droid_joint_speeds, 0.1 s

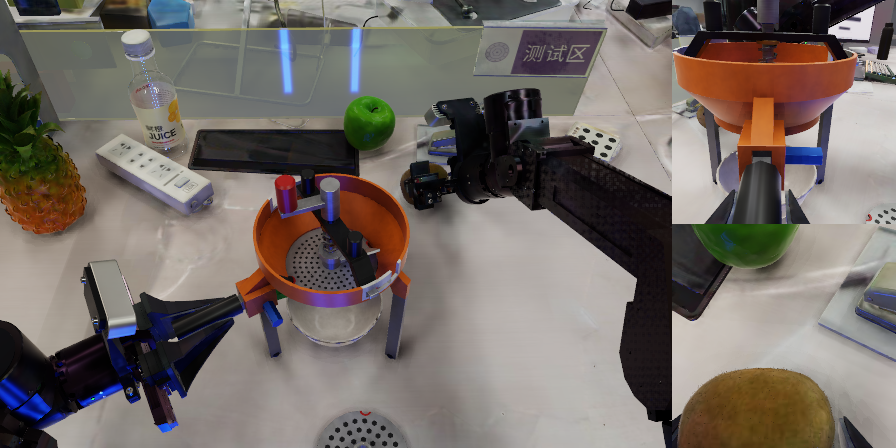R joints 6 145 120 -20 -21 -4, 631 -164 35, 59 43 -68, 41 -89 -21, 69. L joints -12 114 31 87 50 -1, 362 86 126, 47 -88 4, -88 -47 -1, 20. Camera 71 -26 604, 65 -1 -76, -1 -100 0

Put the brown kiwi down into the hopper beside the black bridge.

[0.01, 0.01, 0.06, -0.07, 0.04, -0.02, 0.35, 0.00, 0.00, 0.00, 0.00, 0.00, 0.00, 1.00]
